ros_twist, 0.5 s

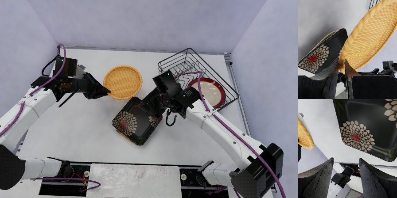R 258 -34 181, 35 43 -83, -55 -62 -56, 44. L 333 141 177, 45 -53 -72, 46 -55 70, 10. Camera -22 -45 789, 47 -1 -88, 3 -100 2

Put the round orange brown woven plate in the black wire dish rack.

right_twist: {linear: {x: 0.000, y: 0.000, z: 0.000}, angular: {x: 0.00, y: 0.00, z: 0.00}}
right_gripper: {position: 0.044}
left_twist: {linear: {x: 0.000, y: 0.000, z: 0.002}, angular: {x: 0.00, y: 0.00, z: 0.00}}
left_gripper: {position: 0.000}
